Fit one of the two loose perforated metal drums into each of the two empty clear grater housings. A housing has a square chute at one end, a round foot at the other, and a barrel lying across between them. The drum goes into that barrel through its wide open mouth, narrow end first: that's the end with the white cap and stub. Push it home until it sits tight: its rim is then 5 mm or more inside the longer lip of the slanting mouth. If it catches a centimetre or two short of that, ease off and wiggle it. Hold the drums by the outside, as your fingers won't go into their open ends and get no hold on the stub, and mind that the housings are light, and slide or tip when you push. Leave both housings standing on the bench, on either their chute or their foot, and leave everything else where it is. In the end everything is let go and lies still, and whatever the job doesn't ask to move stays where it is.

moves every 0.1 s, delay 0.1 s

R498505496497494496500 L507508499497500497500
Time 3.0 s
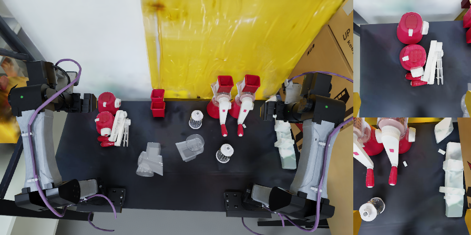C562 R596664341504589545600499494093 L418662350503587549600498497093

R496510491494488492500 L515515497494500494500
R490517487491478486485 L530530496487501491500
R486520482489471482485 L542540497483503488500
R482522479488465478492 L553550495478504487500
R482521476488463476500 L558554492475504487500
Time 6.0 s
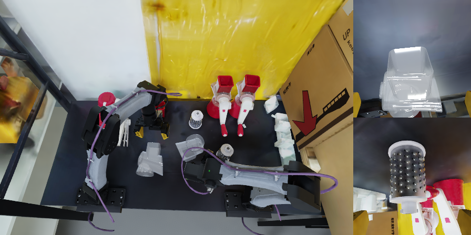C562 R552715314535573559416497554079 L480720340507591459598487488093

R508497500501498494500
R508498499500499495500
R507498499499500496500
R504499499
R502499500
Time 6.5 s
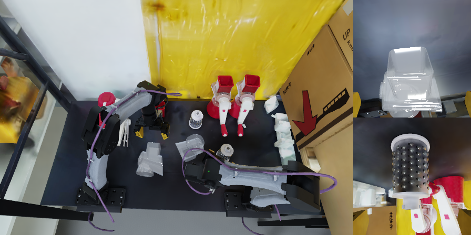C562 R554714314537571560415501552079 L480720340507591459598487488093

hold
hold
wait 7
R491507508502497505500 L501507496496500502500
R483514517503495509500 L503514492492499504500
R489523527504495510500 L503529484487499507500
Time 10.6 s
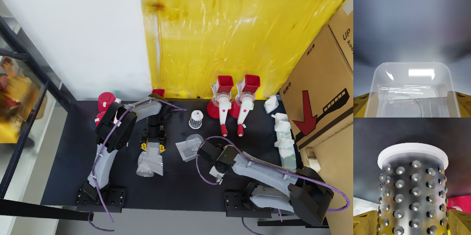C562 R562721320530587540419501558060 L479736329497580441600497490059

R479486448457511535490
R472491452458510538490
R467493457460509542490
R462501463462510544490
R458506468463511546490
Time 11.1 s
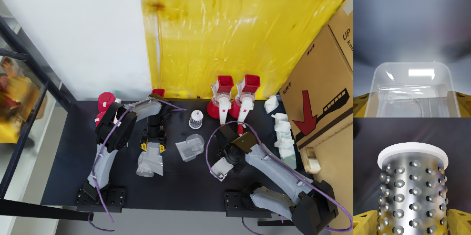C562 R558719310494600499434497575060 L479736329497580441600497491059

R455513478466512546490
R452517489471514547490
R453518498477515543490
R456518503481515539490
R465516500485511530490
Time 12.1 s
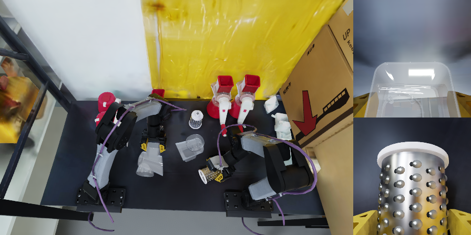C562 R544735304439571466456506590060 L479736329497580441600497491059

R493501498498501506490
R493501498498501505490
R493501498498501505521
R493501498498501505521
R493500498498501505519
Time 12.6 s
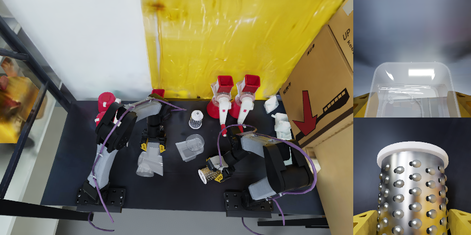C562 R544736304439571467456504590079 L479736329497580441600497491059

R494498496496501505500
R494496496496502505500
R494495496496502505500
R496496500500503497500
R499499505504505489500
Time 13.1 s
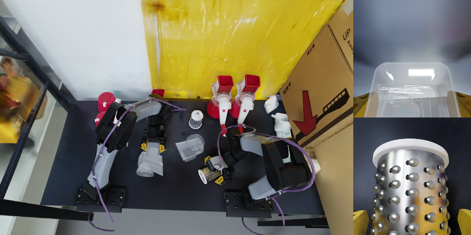C562 R543736304437570466457505590080 L479736329497580441600497491059

R501500505509505480500
R504501505513505472500
R503499508517506468500
R503497513520508466500
R503496514522509465500
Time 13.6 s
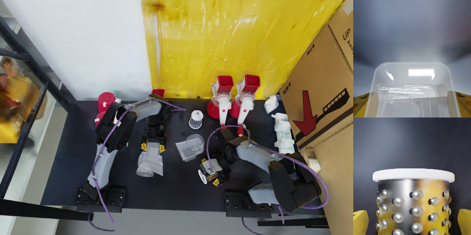C562 R541736301458587474455505589080 L479736329497580441600497491059

R503494517523510464500
R504494516523509464500
R508496513522509463500
R507499510520507466500
R504499510520505469500
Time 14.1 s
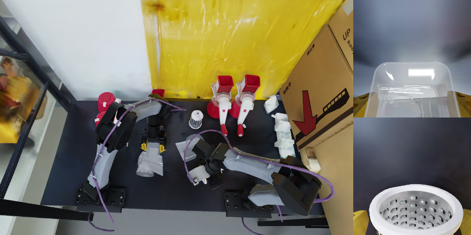C562 R538737299497600492454506588080 L479736329497580441600497491059

R502496512517504478500
R502494514515504484500
R505493514512504490500
R505492514510503493500
R503492512509502495500
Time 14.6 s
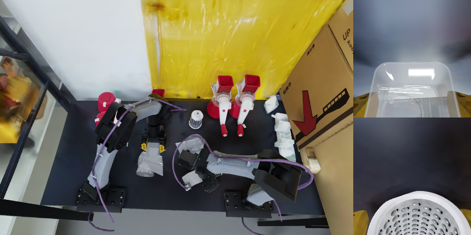C562 R537738299515599500455506589080 L479736329497580440600497491059

R502492512508502496500
R501492511507501497500
R501493510506501497500
R502496507504500498500
R503498504503500498500
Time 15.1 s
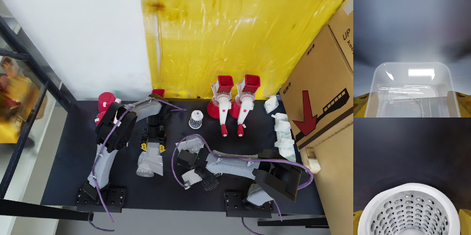C562 R538736302517598506457502590080 L479736329497580440600497491059

R502500501
hold
hold
hold
hold
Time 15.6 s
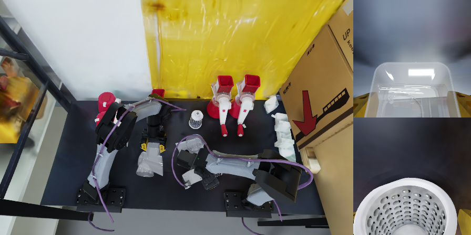C562 R538736302519598507457502590080 L479736329497580440600497491059

R501501499499500501492
R503503498499500502492
R504503498499500502495
R505504498
R503503498
R501502498499499503500
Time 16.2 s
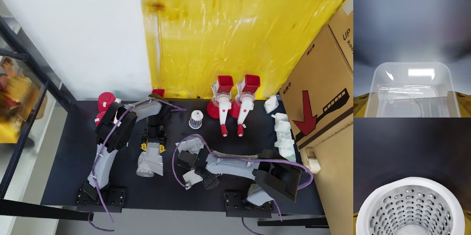C562 R539736302520598507457503590073 L479736329497580440600497491059

R500501499499499503460
R500501499499499503460
R500501499500499503460
R499501499500499503460
R498501500500500503460
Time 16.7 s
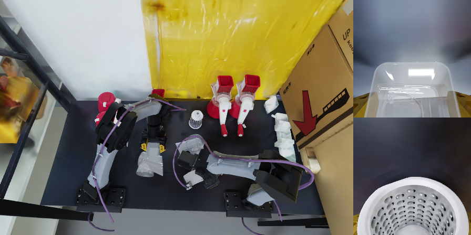C562 R540736301519598507456502590063 L479736329497580440600497491059

R497501501
R497501501
R497501501
R497501500
R497501500
R497501500
R497501500
R498501500
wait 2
R504490495498500498490 L500491498501501499490
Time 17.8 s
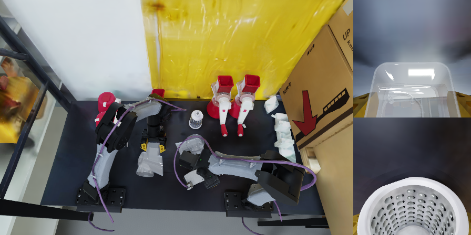C562 R540736302518598507456501590063 L479736329497580440600497491059

R510480491496499495490 L499481497501502497490
R498465491496497500490 L504466499504504489490
R489452491495494504490 L510451503507506481490
R479443493494491515490 L517437507510509468490
R477441490492488522490 L522430508511512459490
R482440486490483529490 L522430510512515453490
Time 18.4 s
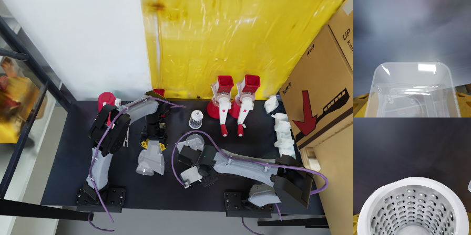C562 R531722301498600505451495587063 L483725330511584446595476482059

R483438484490480534490 L523432511513518449490
R479432485493475540490 L525433512517519447490
R472426485496472543490 L528432513521520445490
R463421490502470546490 L528435511523518448490
R456418493507469548490 L527440509524516451490
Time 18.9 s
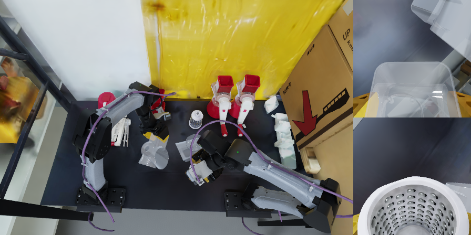C562 R524700300451587495440471575063 L490708333546574451564434461059

R446424497511468548490 L523450506521512460490
R439429499513468547490 L518459502517509469490
R439449492510469539490 L514468502512505478490
R442468486507471532490 L511473504510503483490
R455481485504478522490 L509476504508502487490
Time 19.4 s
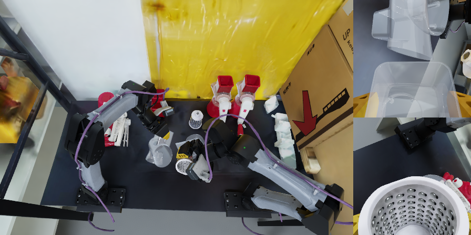C562 R506684300421557480441436550063 L495700333561565454539425447059

R467488485502483515490 L507477504507501489490
R481492490500490509490 L506478503507500490490
R488494493499493506490 L506478503507500490490
R492494494499495504490 L506478503507500490490
R494496494499496502490 L505480503506500492490
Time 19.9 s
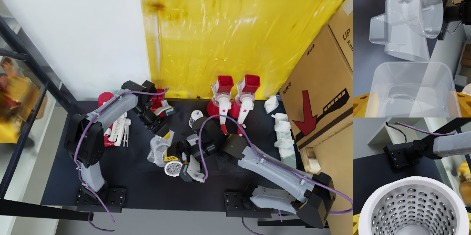C562 R499682298417548472444428541063 L496698333563563455535425444059

R495497495498497501490 L503486503504500494490
R495498495498497501490 L502493504502500497490
R496497496 L501497504
R497496498 L501498504
R498495499 L501499504
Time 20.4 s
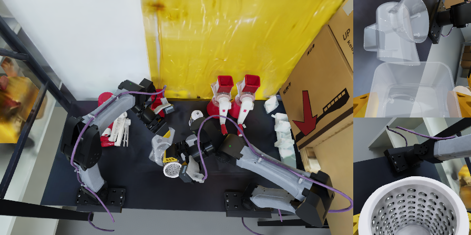C562 R498682296418547469443428540063 L496695333566561456531425442059

R499496500 L500500503
R499496501 L500501502
R499496501 L500502501
R499496501 L500502500
R499496501 L500502500
R499497501 L500502500
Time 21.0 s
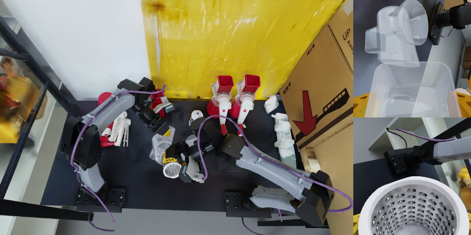C562 R498682296418547468443428540063 L496694334567561457531425442059

L500502500
L500502500
L500502500
L500502500
L500502500
L500503500
L499503499
L500503499
L500503499
L500503499
L499502500
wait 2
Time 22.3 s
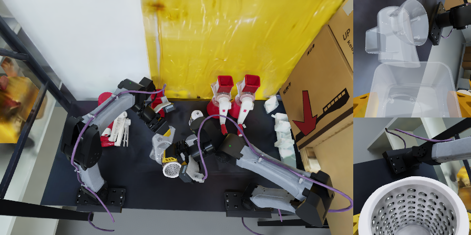C562 R498681296417547468444428540063 L497694334567561457531425442059

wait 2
R496505504502500500490
R491509508504500501490
R489516515504500501490
R489521520505500501490
R492525524505501500490
R495526524504501500490
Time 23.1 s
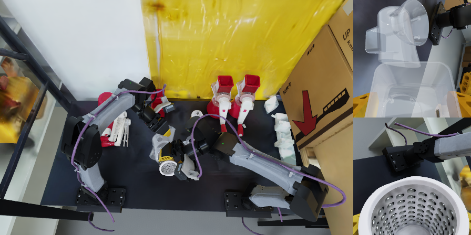C562 R494687300418548468442429540063 L497695334567561457531425442059

R498521520503501500490
R500517514
R502511507
R503508504
R504507502
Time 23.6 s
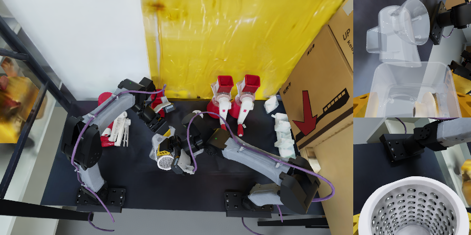C562 R492691305418549470443428539063 L496695334566561457531425441059

R504506502
R504506501501499500526
R504506501501499500526
R503506500500499500523
R503507499
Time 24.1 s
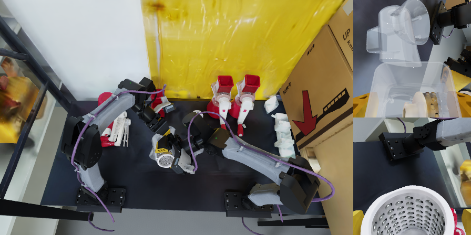C562 R492691306417548471444426537087 L496695334566561457531425441059

R503507498
R503507498
R509502495498499497500
R516498492498498495500
R527488497500500495500
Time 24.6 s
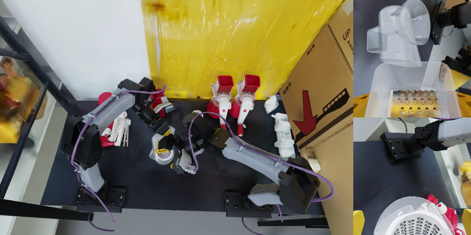C562 R494693306418549469442427537087 L496695334566561457531425441059

R534476503503503496500
R534457513513511501500 L497503502499495502490
R530444519521518506500 L493507506498491505490
R513449508522522510460 L482517505495482511490
R499460500520524512460 L473523505495476516490
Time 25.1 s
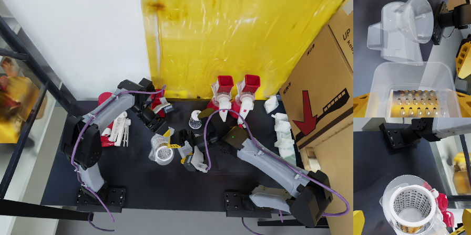C562 R504680309413548487450419532070 L494698334566562457539423449059

R486494492510524509460 L461526497494470521490
R479516491502524506480 L454524492493466525490
R486532498498524502488 L454518482492464526490
R495534504498524500500 L456514476490463526490
R502519512500521502500 L468504476493468521490
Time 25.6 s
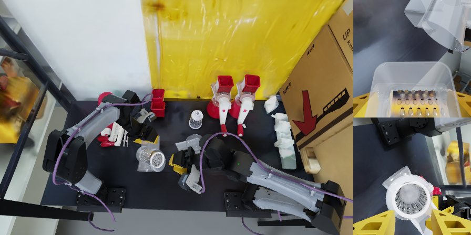C562 R500693298414551501453420536029 L477707325560574470574434486059

R503504514501517504500 L476496478496472517490
R500489515503513506500 L486492488500480512490
R498483512503510507500 L492492493501486508490
R498483510503508506500 L495497498501492506490
R499484509503507505500 L496501498501496505490
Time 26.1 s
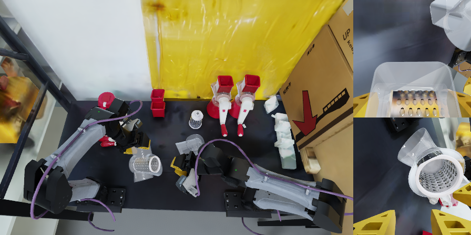C562 R501698300415552508455421541029 L472703320557580480582443509059

R499485508503507505500 L496502499503498504490
R499485508503507505500 L497502499504500504490
R499487506503506505500 L497502500504500504490
R499492505502504503500 L497502500505501504490
R500497503 L497501500504500503490
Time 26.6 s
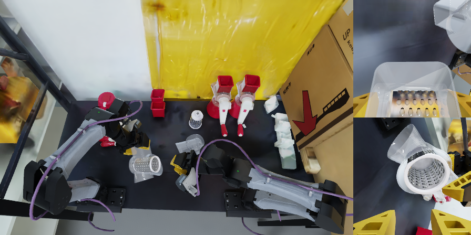C562 R501694301413548513461418541029 L471704319555581481583446510059

L498501501503500501490
L500501502
L501501502
L501500503
L502500503
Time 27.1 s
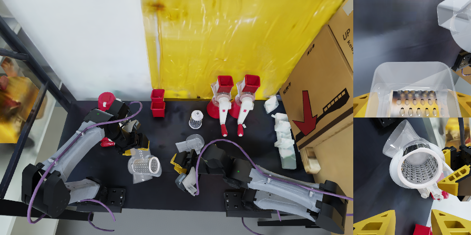C562 R501694302413548515462418542029 L470704319554582482584447510059

L502500503
L502500503
L501500502
hold
hold
hold
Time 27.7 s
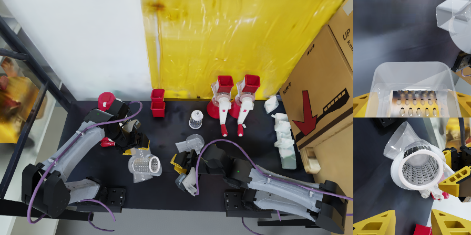C562 R501694302413548514462418542029 L471704319554582483584446509059

hold
R494497501501500501500
R488494502502500503500
R479494503502500503500
R473496505501501503500
R469498507
R466494508501501503500
R464491509501501504500
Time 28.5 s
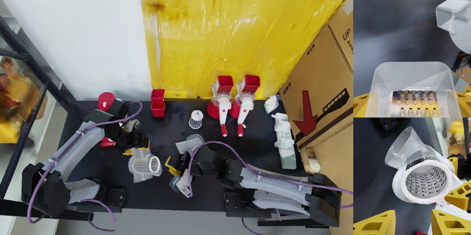C562 R494698301414549513459418541029 L471704319554582483584446509059

R464492509501501504500
R466495508500502503500
R468497507500501502500
R473495507500502503500
R478492507501502503500
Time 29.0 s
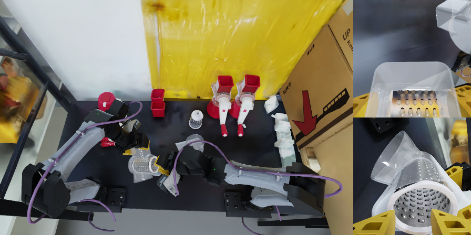C562 R485701302414550512458419541029 L470705319553583484585448508059

R481494507501502503500 L515481496496501488490
R482497507500502502500 L528464492493501477490
R483501507 L540447490490502466490
R485505507500502500500 L553431488488503456490
R486510507500502499500 L558423482485504451490
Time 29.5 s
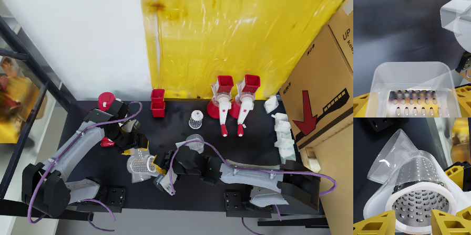C562 R483702303414550513459419541029 L469705319553583484585448507059

R486514507500502497500 L563414476483505447490
R487514507500502497500 L562415476483505448490
R487511507500502498500 L562415476482505448490
R488509507500502498500 L562415476482505448490
R489510507500502498500 L562415476482505448490
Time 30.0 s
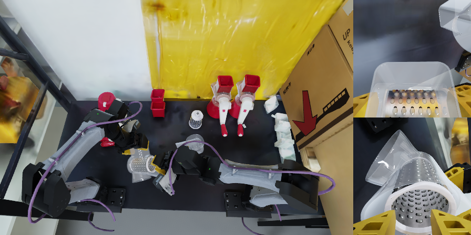C562 R482702303414550513459418541028 L470705319553583483585447506059

R491500506500502500500 L543442486488502465490
R493490505500501502500 L523469497493499483490
R497494503499501500500 L513482498495498490490
R501498501498500497500 L505495500497497498490
R513494501498501497500 L504496500498497498490
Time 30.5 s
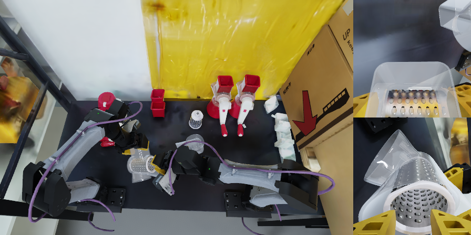C562 R482702303414549513459418541028 L470705319553583483585447506059

R524490500498501497500 L503496500499497499490
R526482500499501500500 L503497500
R524481500500501501500 L502498500
R516494500 L501498500
R510505499498499496500 L501498500
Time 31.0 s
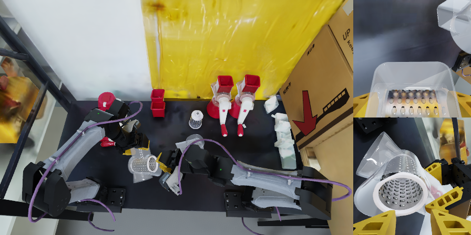C562 R488692303411543516466415539028 L470705319554582482584447509059

R507512500497499495500 L501498500
R506512499497498495500 L501498500
R505510499498498496500 L500498500
R504508499498498496500 L500498500
R503507498498498497500 L500498500
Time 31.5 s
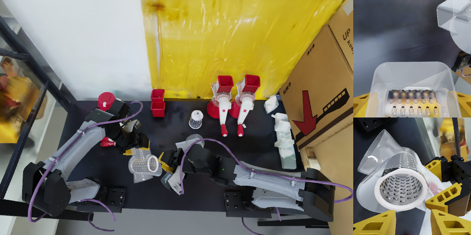C562 R490693303413546516464416541028 L471704319554582483584447510059

R502505498499498498500
R500502498
hold
hold
hold
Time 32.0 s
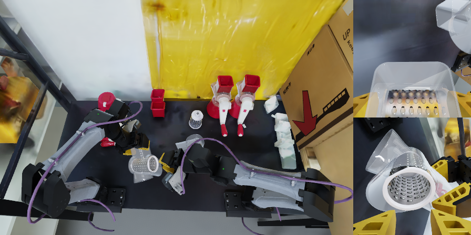C562 R490694303413548514461418541028 L471704319555582483584446509059

hold
R495500502
R490499503501500502500
R483500503501500503500
R476498503502499504500
R473499504502500505500
R472499504502500505500
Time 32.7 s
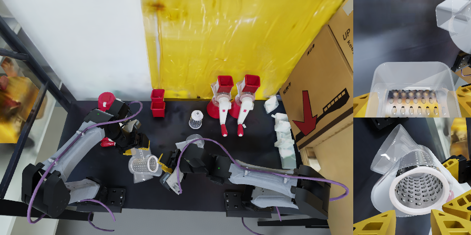C562 R488701303415552513458420543028 L471704319555582483584446509059

R474492504503500506500
R476487506503501507500
R478488505503501506500 L510485498498501491490
R479491505503501506500 L519472495496502483490
R489507502501503501500 L524466494495502479490
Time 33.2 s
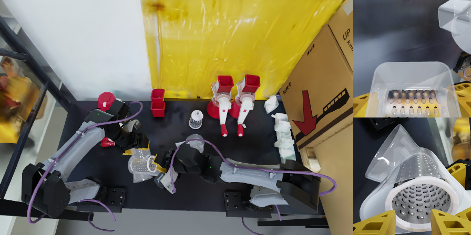C562 R483702304415551512458419542028 L470705319553583484585448508059

R497521500500504498500 L530459492493502475490
R499525495500503496500 L536452490492503471490
R501530490499503494500 L541446489491503467490
R495520489499502494500 L546439488489503462490
R488511490499501495500 L551432486488503458490
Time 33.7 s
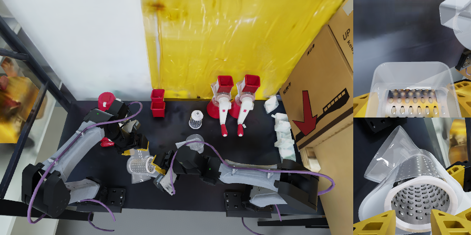C562 R482702303413548513461418541028 L469704318552583482585448506059

R488507500500502496500 L556425487487502454490
R487504508500503497500 L560419487486502450490
R491511513499503496500 L565412487485502445490
R494518517499504495500 L570407486483502441490
R493518514500504496500 L572405481481503439490
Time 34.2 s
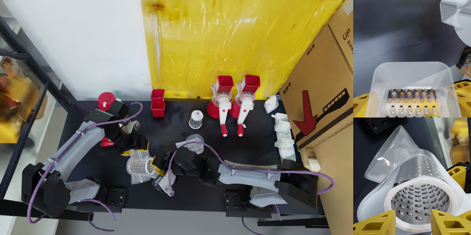C562 R482702303414549513459418541028 L470704318552583482585448505059

R493517512500504496500 L574404475478504437490
R492517510500504496500 L573404474477504438490
R492516509500504496500 L573404473477504438490
R493516509500504496500 L573404473477504437490
R493516509500504496500 L573404473477504437490
R495505508501503499500 L552434487485501458490
R496493507501503502500 L530463501493498478490
R500496504500502499500 L517480503495497487490
R504501502499501496500 L505497503497496496490
R514496500499501497500 L504500501497496498490
